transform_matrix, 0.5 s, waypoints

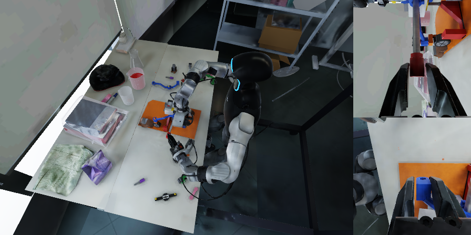R 243 77 101, -11 26 -96, 98 -11 -14, 18. L 302 153 106, 63 -78 -2, 0 2 -100, 18. Camera 200 532 902, 9 -53 -85, -99 -16 0
right matrix: 0.143 0.984 -0.107 0.243 0.958 -0.111 0.264 0.077 0.248 -0.141 -0.958 0.101; gripper: 0.018
left matrix: -0.779 -0.003 0.627 0.302 -0.627 0.019 -0.779 0.153 -0.010 -1.000 -0.017 0.106; gripper: 0.018

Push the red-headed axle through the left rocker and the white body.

right matrix: 0.146 0.984 -0.103 0.245 0.957 -0.114 0.268 0.077 0.252 -0.138 -0.958 0.101; gripper: 0.000
left matrix: -0.783 -0.007 0.621 0.300 -0.621 0.017 -0.783 0.138 -0.005 -1.000 -0.017 0.107; gripper: 0.000
